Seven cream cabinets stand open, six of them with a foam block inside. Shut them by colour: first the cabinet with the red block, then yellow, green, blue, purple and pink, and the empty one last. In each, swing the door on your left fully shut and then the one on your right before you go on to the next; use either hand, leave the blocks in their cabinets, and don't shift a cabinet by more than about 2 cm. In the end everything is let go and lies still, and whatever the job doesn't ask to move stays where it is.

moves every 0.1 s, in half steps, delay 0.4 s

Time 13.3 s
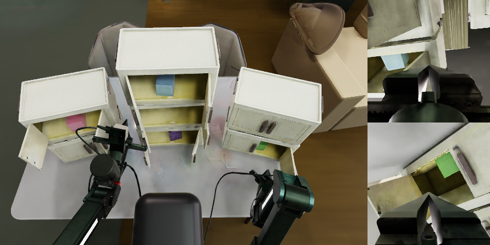C559 R595746334535536587428451549000 L453668350513494599402482511000

R572504503511472491500
R549506538511472493500
R530508556508472497500
R490506563506472496500
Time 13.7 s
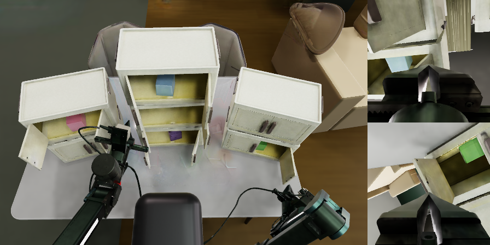C559 R613745319528533590422454541000 L454669350515495599403482514000

R460506561504474498500
R428504553502476498500
R415500546500480496500
R410502552500484496500
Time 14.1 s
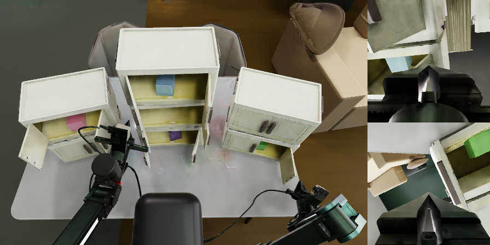C559 R624745326516525595414456526000 L454669350515496599403482514000

R416500560500486494500
R431500571502490494500
R442502580502492496500
R460502579502496496500
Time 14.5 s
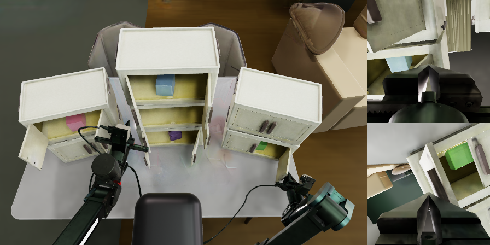C559 R611747336502525597410458513000 L454669350515496599403482514000

R473504574
R486508553500500500500
R489508535
R495508516
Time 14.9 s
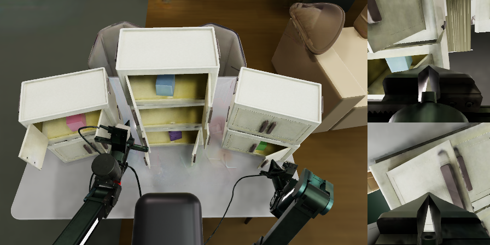C559 R599746350497524597407463506000 L454669350515496599403482514000

R496506506
R496504504
R496502504
R496504504
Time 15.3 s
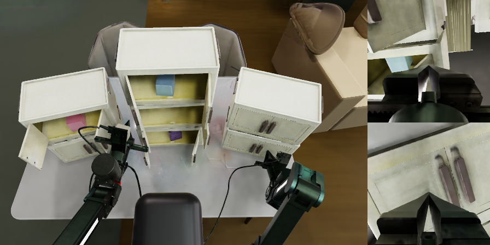C559 R596747360497524597407464506000 L454669350515496599403482514000

R496504504
R498502504
hold
hold
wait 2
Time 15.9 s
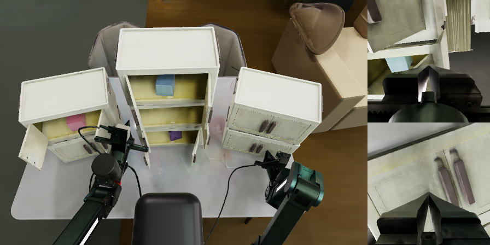C559 R596748360497524597407464506000 L454669350515496599403482514000

R495470488502498496500 L512478503502506498500
R492442475505496492500 L524454506502512496500
R468406472507492488500 L549450517502516496500
R446390472507490486500 L568466529498516496500
R417386482507488484500 L575486545496514498500
R407394487507488486500 L572492557496510498500
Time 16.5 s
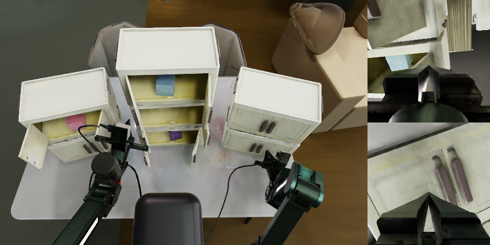C559 R595745359497524597407464505000 L455667351516495599403482515000

R400400491507488488500 L558494564498508498500
R402402493507490488500 L544498563
R402404493507490490500 L529500550
R402400495507490492500 L521502538498502498500
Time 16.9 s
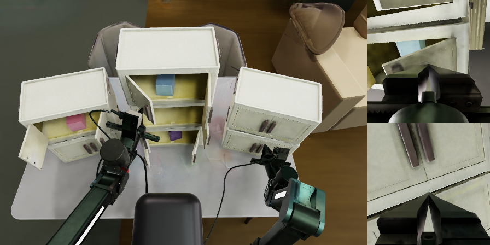C559 R583722356491517598404473496000 L468660358525494597404485524000

R404398493509490493500 L509502521
R404398491509490493500 L503504508
R405398489506490494500 L481520485496500498500
R403398489506490494500 L458536465492498495500
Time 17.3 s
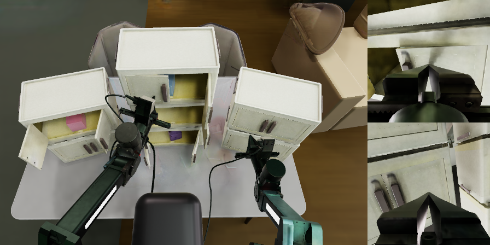C559 R562701356483511598403480485000 L476659369528494596405486527000

R413410490506492494500 L430558437491496491500
R420424492504492494500 L411568420491492487500
R428442499502494496500 L421592422489492485500
R427454505502494496500 L435608433491492485500
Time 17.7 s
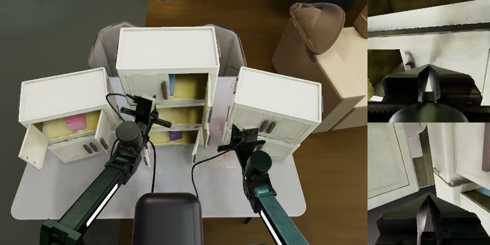C559 R541680355474505597404484475000 L474661368528496596405488527000

R424472519 L455630453489496485500
R422478529500496496500 L466636466491498485500
R425486545 L475638478491500487500
R426488555500496496500 L479638486489500487500
